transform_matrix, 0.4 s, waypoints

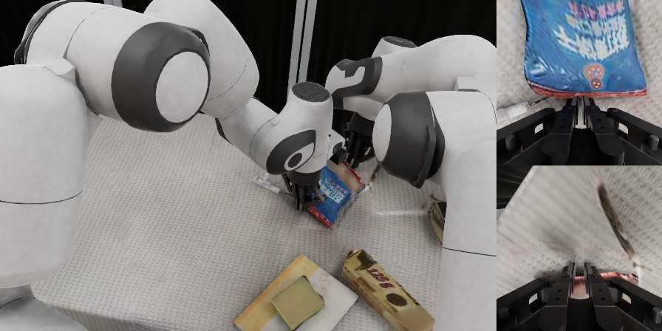R 698 -130 22, -10 12 -99, -76 -65 0, 13. L 530 -25 22, 3 -3 -100, -61 -79 0, 6. Camera -120 -48 819, 67 16 -72, 23 -97 0
right matrix: 0.641 -0.761 -0.102 0.698 -0.751 -0.649 0.120 -0.130 -0.158 -0.001 -0.988 0.022; gripper: 0.013
left matrix: 0.793 -0.609 0.033 0.530 -0.608 -0.793 -0.032 -0.025 0.046 0.005 -0.999 0.022; gripper: 0.006

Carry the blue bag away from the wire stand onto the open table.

right matrix: 0.634 -0.760 -0.142 0.689 -0.743 -0.650 0.162 -0.126 -0.216 0.003 -0.976 0.037
left matrix: 0.789 -0.609 0.082 0.531 -0.605 -0.793 -0.066 -0.025 0.105 0.003 -0.994 0.037
